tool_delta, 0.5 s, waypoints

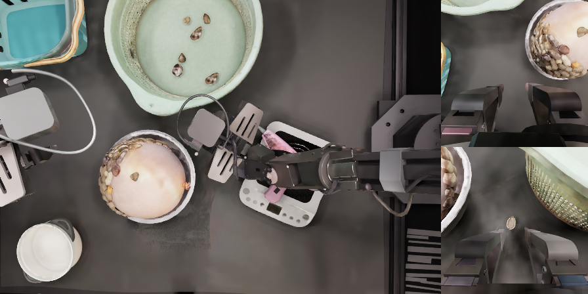R -78 669 22, -62 70 35, 47 -2 88, 25. L -298 475 -2, 16 98 8, 43 1 -90, 27. Camera 689, -8 100 -3, 100 8 0

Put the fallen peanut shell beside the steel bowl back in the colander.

R505498518501501501499 L500500500500500500501
